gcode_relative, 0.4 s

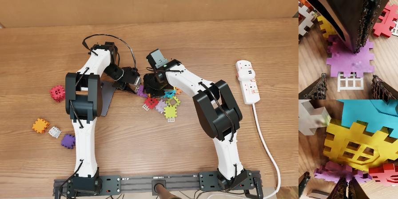R 379 42 25, -3 47 -88, -97 -24 -10, 0. L 404 87 18, -27 -62 -74, -91 42 -2, 46. Camera 33 32 908, 33 0 -94, -4 -100 -1

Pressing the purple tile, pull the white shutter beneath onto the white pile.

T1 G91 G1 X-0.8 Y1.7 Z0.6
T2 G91 G1 X-0.1 Y-0.1 Z0.2 A0.1 B0.1 C0.0 S46.3
